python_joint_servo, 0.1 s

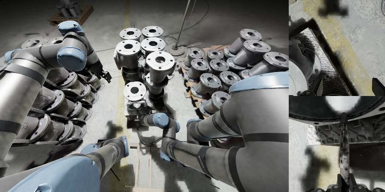R joints -12 -99 -153 13 88 74, 230 65 243, 16 50 -85, 9 -87 -49, 16. L joints -74 -83 -101 -87 90 -141, 453 293 500, -1 0 -100, 40 92 0, 79. Camera 82 -1 962, 47 2 -88, 2 -100 -1
right.servo_j([-0.217, -1.720, -2.676, 0.227, 1.528, 1.286])
right.gripper.move(0.016)
left.servo_j([-1.298, -1.443, -1.763, -1.516, 1.572, -2.463])
left.gripper.move(0.079)

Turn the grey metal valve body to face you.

right.servo_j([-0.187, -1.758, -2.626, 0.211, 1.510, 1.311])
right.gripper.move(0.000)
